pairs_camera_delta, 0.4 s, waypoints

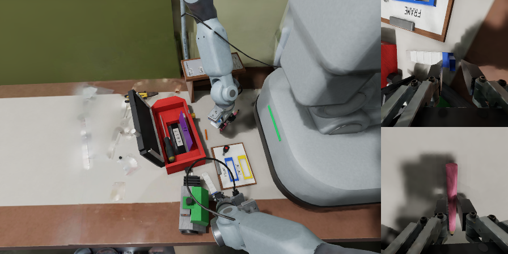R 175 -19 1078, 18 36 92, -77 -53 35, 13. L 109 280 879, -3 5 100, 39 92 -3, 28. Camera 911, -1 -54 -84

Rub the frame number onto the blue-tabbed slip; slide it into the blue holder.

R: position x=-1 y=+0 z=-1 rotation rx=+0.2 ry=-0.1 rz=-0.2 grip=-13 | L: position x=-1 y=+1 z=+1 rotation rx=+0.0 ry=-0.1 rz=+0.0 grip=-28
